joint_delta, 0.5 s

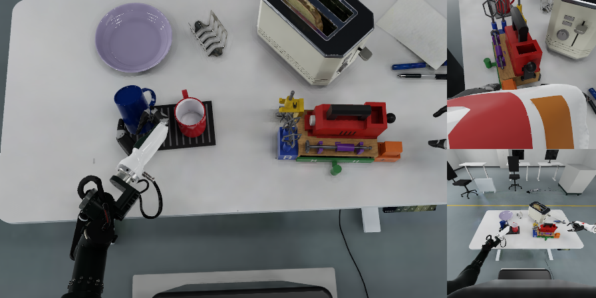R joints 35 -62 32 65 -56 17 4, 445 -417 165, 25 76 -59, 95 -31 0, 54, tips -52 97 198, -57 168 213, -55 106 159, -75 108 152, -96 111 146. L joints -21 -2 -84 -42 -79 27 26, 531 225 63, 77 33 -54, 40 -92 0, 68, tips 33 93 188, 36 190 197, 42 129 142, 58 138 132, 77 146 123. Camera 166 35 1075, 26 -1 -97, -3 -100 0

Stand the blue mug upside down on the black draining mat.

R500500500500500500500506t500501500i500499500 L473504512560500495539491t500500500i500500500r500500500
